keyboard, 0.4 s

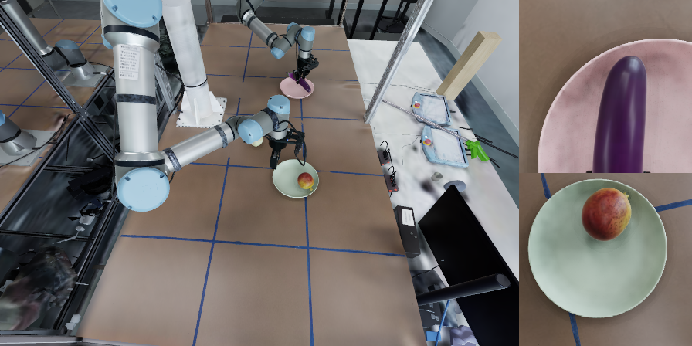R 71 826 641, 0 100 0, -25 0 -97, 87. L 269 946 1406, 0 100 0, -83 0 -56, 44. Camera 994, 0 82 57, 100 0 0

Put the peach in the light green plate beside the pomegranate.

R> a40 f20 w96 e4 L> a5 r35 q1 z12
